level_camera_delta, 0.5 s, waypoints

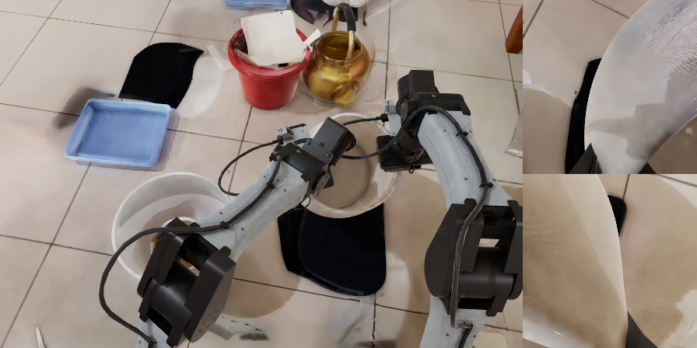R 282 720 463, 8 97 22, 99 -9 5, 12. L 83 732 443, 2 85 52, 97 -16 21, 16. Camera 968, 0 85 52, 100 0 0

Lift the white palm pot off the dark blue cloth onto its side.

R486501449482503502488 L488494463486509500484
